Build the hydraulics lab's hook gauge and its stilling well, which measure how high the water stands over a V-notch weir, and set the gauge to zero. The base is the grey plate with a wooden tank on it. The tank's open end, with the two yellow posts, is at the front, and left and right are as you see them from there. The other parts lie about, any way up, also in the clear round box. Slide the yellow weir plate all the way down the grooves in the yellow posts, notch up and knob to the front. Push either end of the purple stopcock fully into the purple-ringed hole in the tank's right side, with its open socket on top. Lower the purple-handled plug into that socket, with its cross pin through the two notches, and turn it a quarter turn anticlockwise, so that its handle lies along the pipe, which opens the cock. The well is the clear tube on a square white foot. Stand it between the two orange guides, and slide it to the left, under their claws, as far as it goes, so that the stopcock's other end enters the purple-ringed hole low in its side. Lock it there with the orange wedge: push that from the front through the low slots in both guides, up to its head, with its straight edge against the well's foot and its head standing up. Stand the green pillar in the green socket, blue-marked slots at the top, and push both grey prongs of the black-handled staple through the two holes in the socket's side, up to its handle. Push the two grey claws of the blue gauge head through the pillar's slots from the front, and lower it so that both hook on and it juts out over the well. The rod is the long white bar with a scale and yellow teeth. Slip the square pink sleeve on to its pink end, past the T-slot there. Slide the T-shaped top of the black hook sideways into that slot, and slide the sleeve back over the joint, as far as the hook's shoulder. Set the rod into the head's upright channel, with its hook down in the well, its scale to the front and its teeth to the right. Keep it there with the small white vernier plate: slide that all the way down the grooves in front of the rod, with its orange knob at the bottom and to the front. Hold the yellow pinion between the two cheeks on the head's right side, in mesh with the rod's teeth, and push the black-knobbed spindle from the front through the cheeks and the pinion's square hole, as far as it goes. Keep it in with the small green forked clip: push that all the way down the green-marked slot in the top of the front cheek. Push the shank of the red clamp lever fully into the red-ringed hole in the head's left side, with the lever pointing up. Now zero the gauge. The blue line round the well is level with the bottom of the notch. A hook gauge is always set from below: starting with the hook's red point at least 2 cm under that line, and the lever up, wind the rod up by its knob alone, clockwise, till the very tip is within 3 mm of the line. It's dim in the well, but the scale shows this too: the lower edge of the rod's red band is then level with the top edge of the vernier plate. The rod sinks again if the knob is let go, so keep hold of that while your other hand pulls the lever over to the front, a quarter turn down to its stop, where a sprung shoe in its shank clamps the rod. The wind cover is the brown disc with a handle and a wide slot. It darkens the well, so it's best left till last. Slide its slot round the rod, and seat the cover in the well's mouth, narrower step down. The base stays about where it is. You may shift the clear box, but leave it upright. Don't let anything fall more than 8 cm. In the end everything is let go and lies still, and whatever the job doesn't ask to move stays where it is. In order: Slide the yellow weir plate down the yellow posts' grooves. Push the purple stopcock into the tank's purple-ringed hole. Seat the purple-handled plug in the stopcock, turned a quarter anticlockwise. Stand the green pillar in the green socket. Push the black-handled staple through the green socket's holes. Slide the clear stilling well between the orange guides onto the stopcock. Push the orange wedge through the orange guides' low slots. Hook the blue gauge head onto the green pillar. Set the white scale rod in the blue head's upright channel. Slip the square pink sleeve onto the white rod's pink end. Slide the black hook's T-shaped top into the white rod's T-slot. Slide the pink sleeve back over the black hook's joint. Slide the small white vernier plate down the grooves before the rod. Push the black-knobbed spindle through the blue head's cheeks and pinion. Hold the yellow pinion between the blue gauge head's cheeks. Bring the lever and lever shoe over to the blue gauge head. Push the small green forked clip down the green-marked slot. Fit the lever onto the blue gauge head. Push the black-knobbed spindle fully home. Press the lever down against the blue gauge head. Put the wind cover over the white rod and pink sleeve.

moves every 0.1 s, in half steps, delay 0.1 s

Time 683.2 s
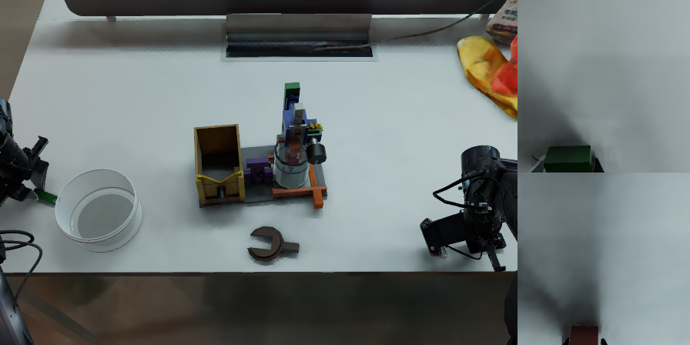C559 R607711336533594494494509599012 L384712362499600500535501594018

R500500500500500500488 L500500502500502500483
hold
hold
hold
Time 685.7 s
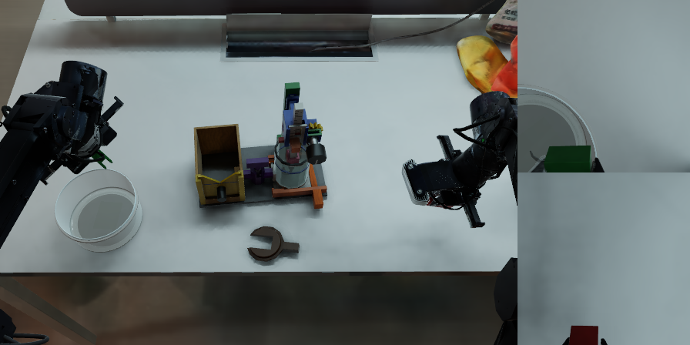C559 R579690349477597501488496599012 L426666362473585545566482573019

R445482518503498534490 L563462505527508516490
R449482517504498534490 L559462506527508516490
R448480515504498534490 L561462503526510514490
R449476517504498534490 L562462501527508516490
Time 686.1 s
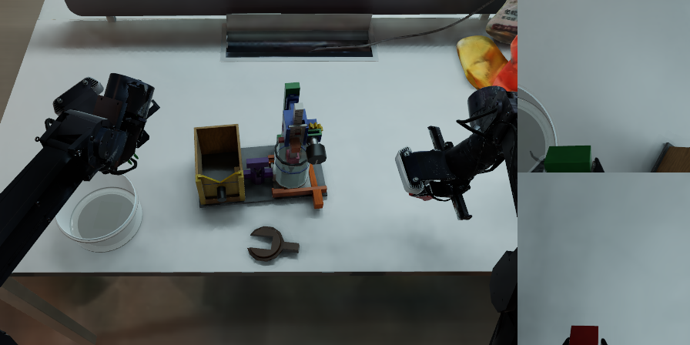C559 R571687353459591503489492599012 L439662362469575558574480564019

R451476517503498534490 L562462501526508514490
R451476517503498534490 L564464500526508514490
R450476515503498536490 L564464498526508514490
R452474514505498536490 L561464497526508514490
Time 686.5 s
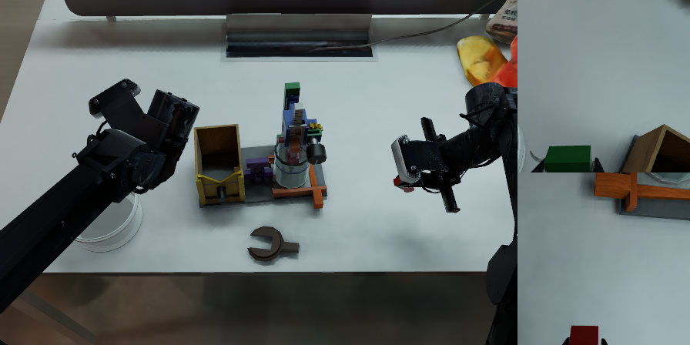C559 R563684356443582504490488599012 L452657361468564570581480555019

R453472516505498536490 L565468496524508514490
R455470518505498536490 L566470493524508514490
R457470517505498536490 L566472493522508513490
R458470515503498536490 L566472493522508513490
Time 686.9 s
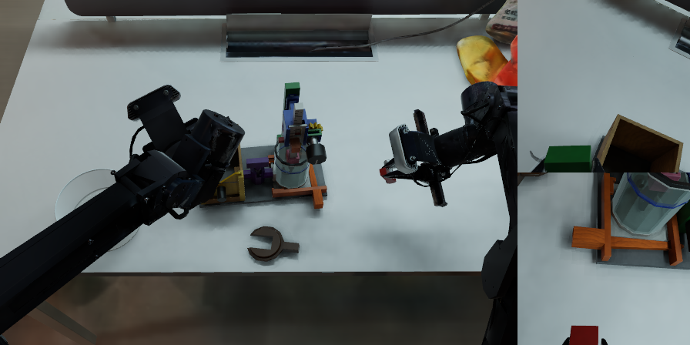C559 R556680359429570506492484598012 L466653359469552580587481546019

R461470516503498536490 L566472492524508514490
R462468514503500536490 L566470492524508513490
R464468513505500536490 L566470492524506513490
R467466517505500538490 L568474491522508513490
